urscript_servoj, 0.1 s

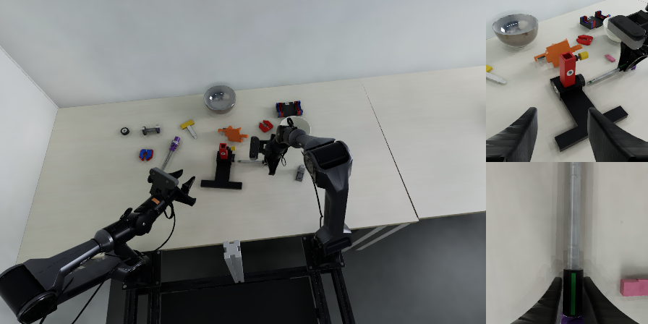R joints 18 115 -64 21 36 -82, 359 -162 26, 11 21 -97, 98 -18 7, 15. L joints -44 56 -14 -37 -14 35, 238 129 193, 74 -50 -45, -58 -82 -6, 41. Camera -156 -33 998, 47 -3 -88, -9 -100 -1
servoj([0.3080, 2.0089, -1.1178, 0.3598, 0.6286, -1.4300]) # right
rq_move(218) # right
servoj([-0.7712, 0.9850, -0.2508, -0.6375, -0.2486, 0.6067]) # left
rq_move(150) # left

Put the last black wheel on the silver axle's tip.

servoj([0.2831, 2.0369, -1.1557, 0.3840, 0.6553, -1.4646]) # right
rq_move(255) # right
rq_move(149) # left
